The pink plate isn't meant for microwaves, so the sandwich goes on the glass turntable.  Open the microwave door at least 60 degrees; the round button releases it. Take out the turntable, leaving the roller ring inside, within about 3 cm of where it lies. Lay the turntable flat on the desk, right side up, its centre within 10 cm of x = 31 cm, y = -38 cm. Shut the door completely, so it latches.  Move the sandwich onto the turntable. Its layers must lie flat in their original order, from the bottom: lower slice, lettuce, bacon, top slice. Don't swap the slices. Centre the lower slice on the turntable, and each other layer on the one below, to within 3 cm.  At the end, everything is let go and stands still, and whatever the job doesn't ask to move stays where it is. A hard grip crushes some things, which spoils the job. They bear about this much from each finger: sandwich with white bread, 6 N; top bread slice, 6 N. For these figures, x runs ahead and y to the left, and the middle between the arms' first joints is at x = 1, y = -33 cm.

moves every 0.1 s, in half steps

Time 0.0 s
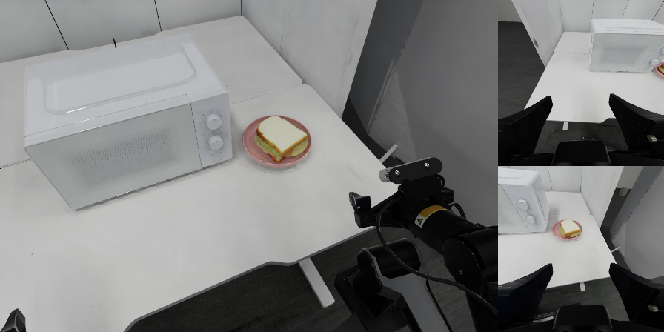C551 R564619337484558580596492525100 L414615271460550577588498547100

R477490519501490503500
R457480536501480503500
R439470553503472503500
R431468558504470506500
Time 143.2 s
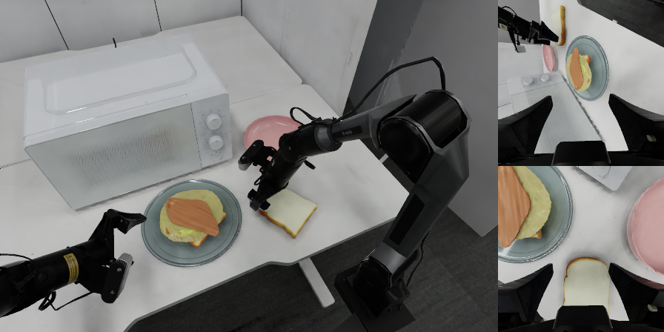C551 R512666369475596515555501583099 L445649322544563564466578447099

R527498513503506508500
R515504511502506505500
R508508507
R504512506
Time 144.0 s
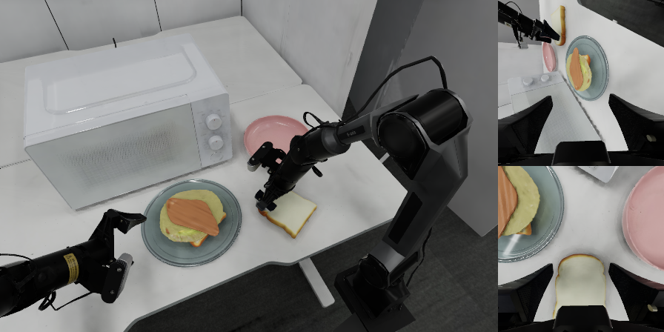C551 R516670370473595517557501582099 L445649322544563564466578447099

R503510503
R501506503
hold
hold
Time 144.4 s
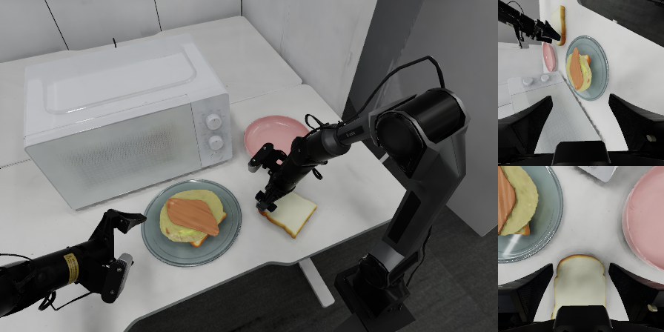C551 R516670370472594518557501582099 L445649322544563564466578447099

hold
hold
hold
hold
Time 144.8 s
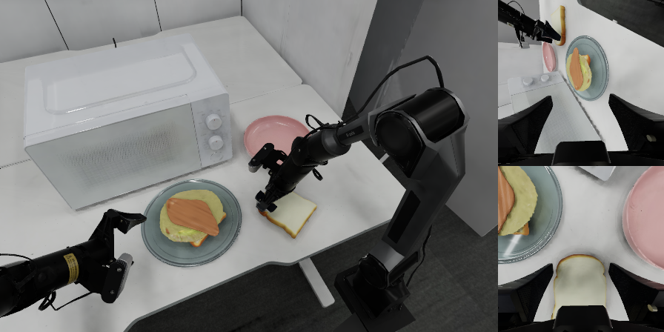C551 R516671370472594518558502582099 L445649322544563564466578447099

hold
R501508498
R499516497
R499516497
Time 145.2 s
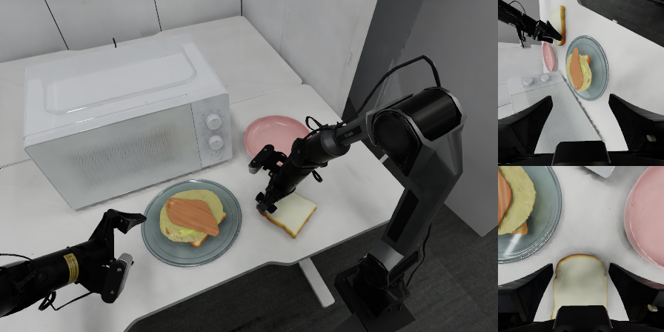C551 R516672370472594518558502582099 L445649322544563564466578447099

R499516497
R499514497
R499514497
R498514499
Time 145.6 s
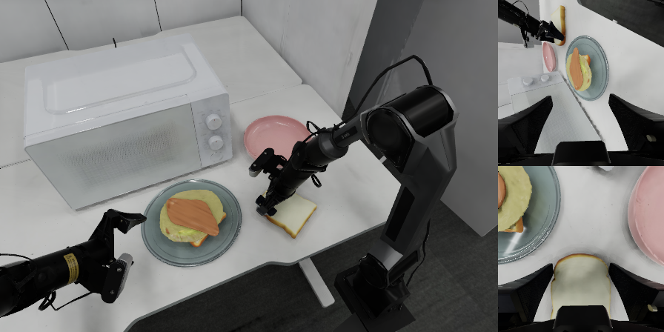C551 R516675370472594518558502582099 L445649322544563564466578447099

R500516500
R501516498
R501510498
hold
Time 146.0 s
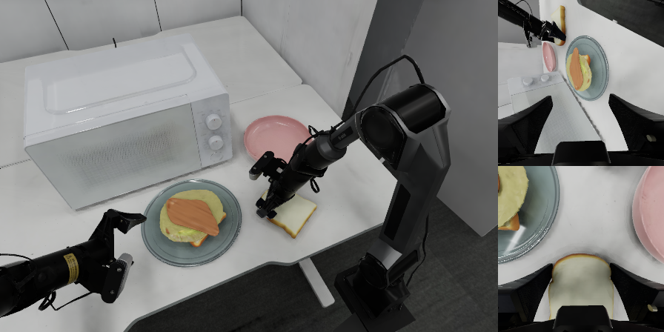C551 R516677370472594518558502582099 L445649322544563564466578447099

hold
hold
hold
R500500500500500500489
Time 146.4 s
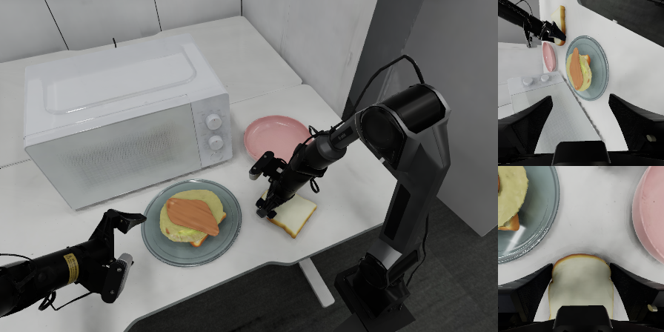C551 R516677370472594518558502582097 L445649322544563564466578447099

R500500500500500500489
R500500500500500500494
hold
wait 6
R500490500
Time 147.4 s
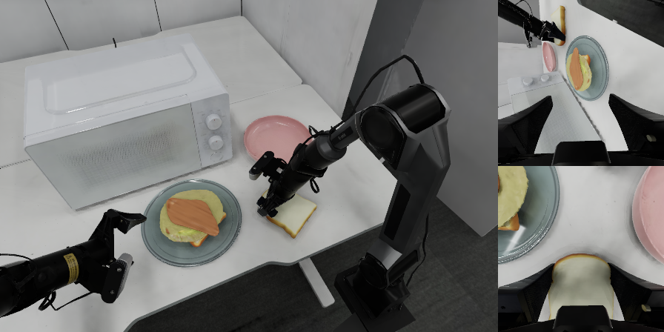C551 R516677370472594518558502582089 L445649322544563564466578447099

R500480500
R498466499
R496456498
R491444501
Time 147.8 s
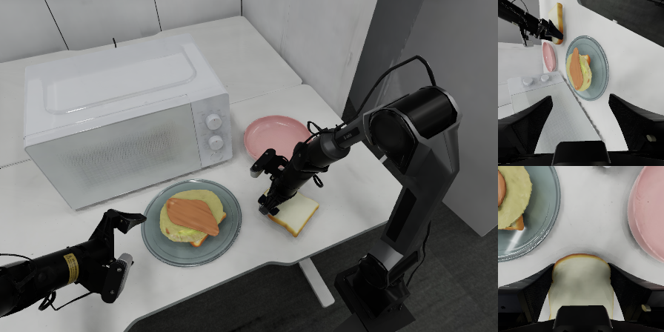C551 R517673369473595517559502581089 L445649322544563564466578447099

R488434504
R489448506
R492468503
R493484501
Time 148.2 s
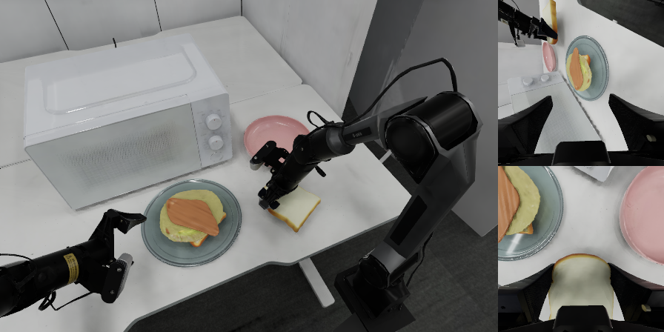C551 R517668369473595517559502581089 L445649322544563564466578447099

R492486503
R491486505
R491488505
R492490503
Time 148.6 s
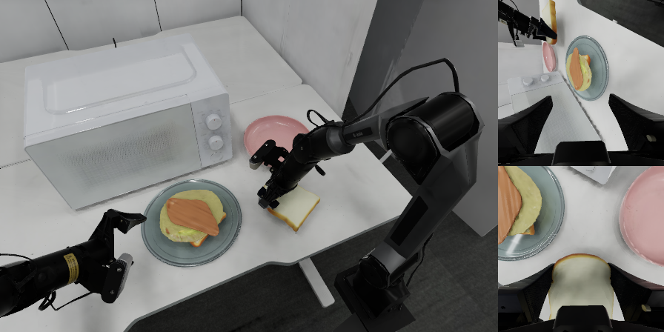C551 R517667369473595517559502581089 L445649322544563564466578447099

R495494502
R497496501
hold
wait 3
R477490499
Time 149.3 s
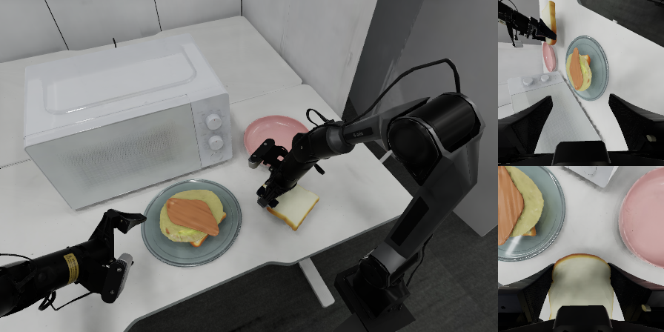C551 R516666370472594518558502581089 L445649322544563564466578447099

R454480496
R435476495
R431478493498500499500
R428486490
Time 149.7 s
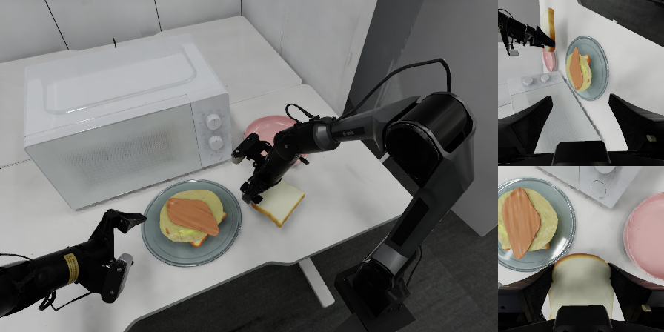C551 R505661369471594519557501582089 L445649322544563564466578447099

R425492487497498497500
R420498484
R418504484
R438506488
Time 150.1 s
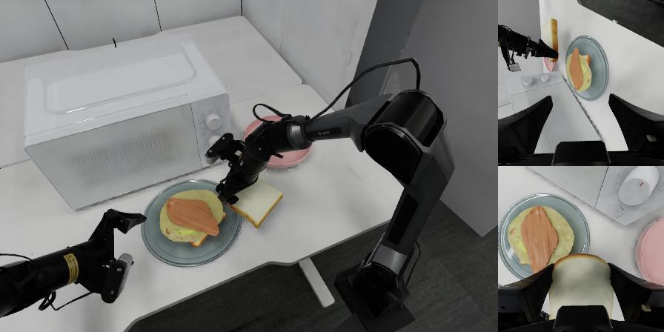C551 R493659367472594518556501583089 L445649322544563564466578447099

R438508488499500497500
R432508487
R442510489499498497500
R437508489
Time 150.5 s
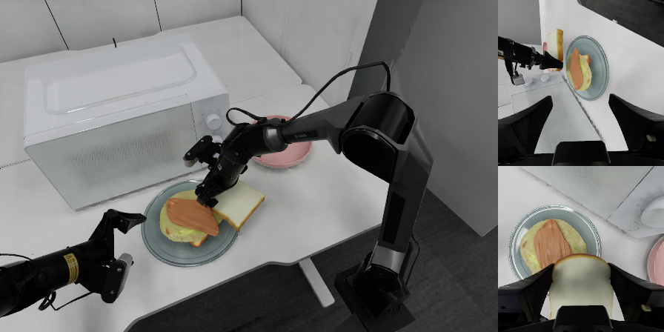C551 R481660365472594518556501583089 L445649322544563564466578447099

R432510487
R442508489499498497500
R438508488
R437508489
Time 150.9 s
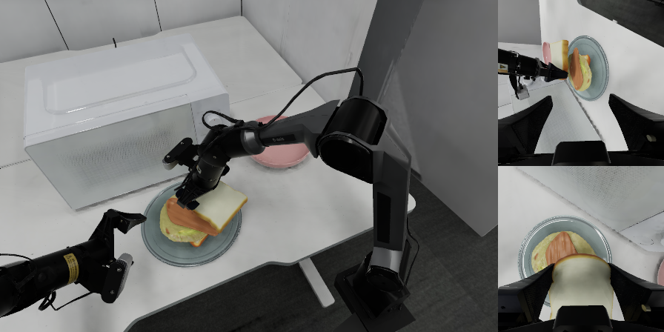C551 R469660364472594518555500584089 L445649322544563564466578447099

R440510488
R448514490499498497500
R460516492
R466518493
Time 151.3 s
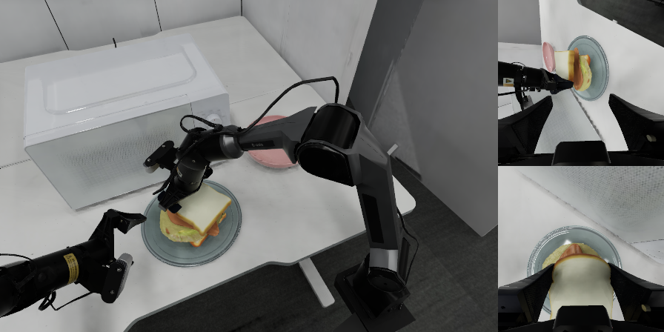C551 R461661362472594517554500584089 L445649322544563564466578447099

R478522495
R488526497
R494526500
R496526500
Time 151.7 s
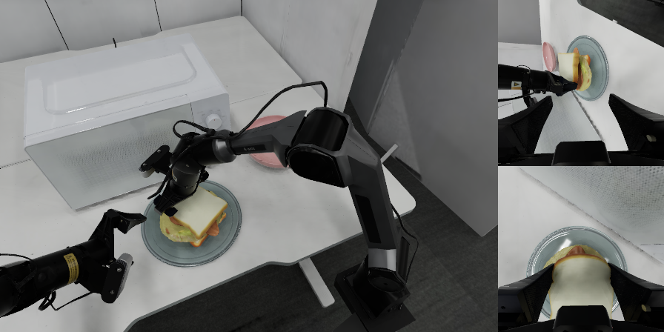C551 R459664361474595517554500584089 L445649322544563564466578447099

R495524502
R495524502
R496522500
R498518499
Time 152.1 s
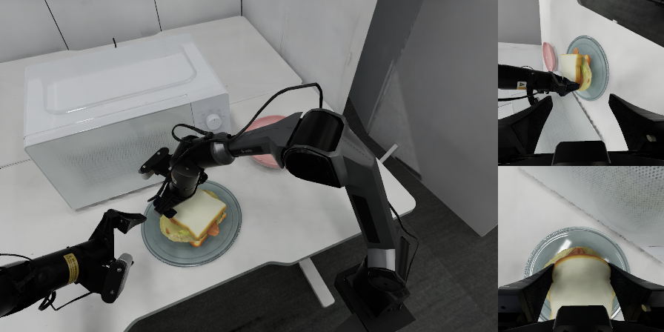C551 R458666362473595517554500584089 L445649322544563564466578447099

R501516498
R503514499
R503514499
R503514499
R503514499
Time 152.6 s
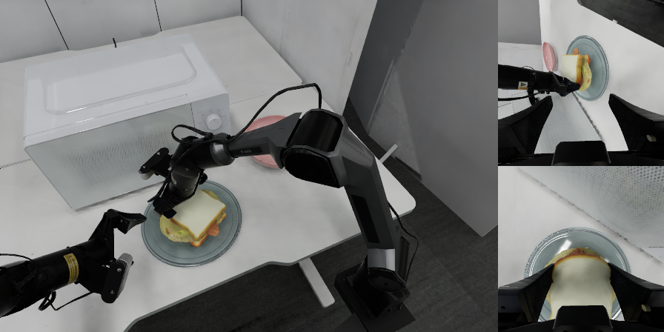C551 R457666362473595517554500584089 L445649322544563564466578447099

R503512497
R503508499
R503504499
hold
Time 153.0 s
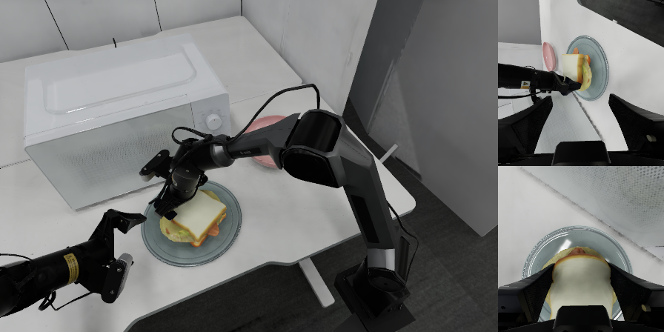C551 R458667361473595517554500584089 L445649322544563564466578447099

hold
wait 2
R500500500500500500511
R500502500500500500511
R500502500500500500506
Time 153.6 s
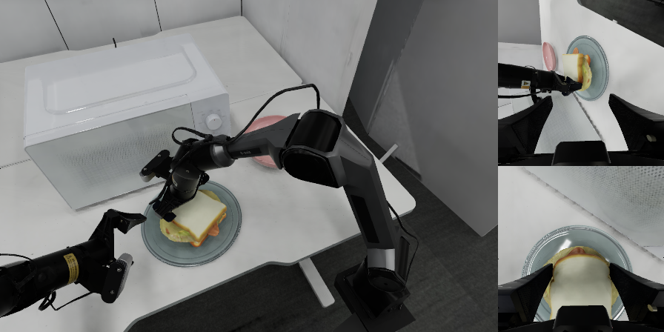C551 R458668361473595517554500584099 L445649322544563564466578447099

hold
R500486500
R500470500
R514454502
R526438504
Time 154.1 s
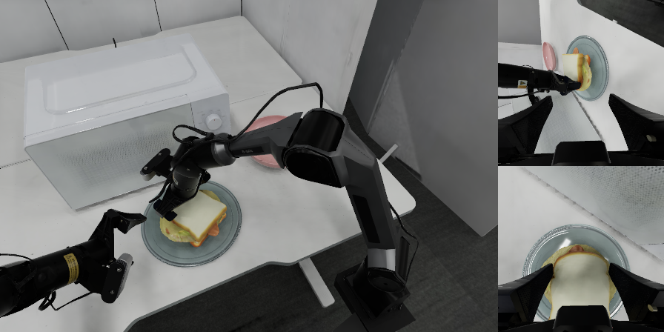C551 R459666361474595517554499584099 L445649322544563564466578447099

R549438507
R572452508
R576468510
R578470510
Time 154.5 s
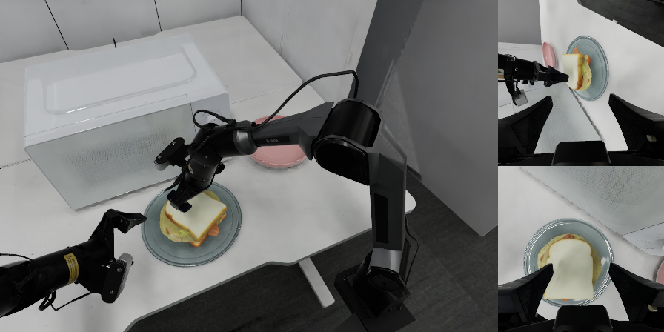C551 R468658362474595518553499585099 L445649322544563564466578447099

R578468510
R572470510
R573472513
R575474513498504504500
